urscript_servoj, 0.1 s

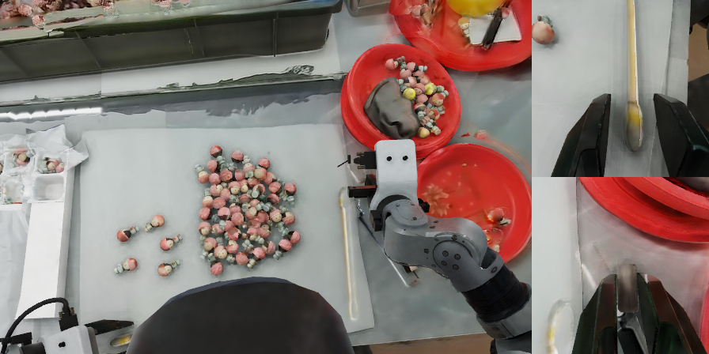R joints -14 -44 8 -28 85 46 -55, 268 -202 18, 65 -10 -76, -16 -99 0, 13. L joints 29 64 7 -4 -25 -27 -69, 104 186 16, 9 -81 -58, -99 -11 1, 29. Camera 98 -4 675, 29 -5 -95, -17 -99 0
servoj([-0.2403, -0.7723, 0.1445, -0.4867, 1.4901, 0.8102, -0.9551]) # right
rq_move(216) # right
servoj([0.5042, 1.1233, 0.1268, -0.0754, -0.4385, -0.4674, -1.2056]) # left
rq_move(164) # left

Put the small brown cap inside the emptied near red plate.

servoj([-0.2047, -0.8338, 0.0874, -0.5376, 1.5591, 0.8339, -0.9379]) # right
rq_move(255) # right
servoj([0.5188, 1.1350, 0.1460, -0.0939, -0.4587, -0.4574, -1.2066]) # left
rq_move(160) # left
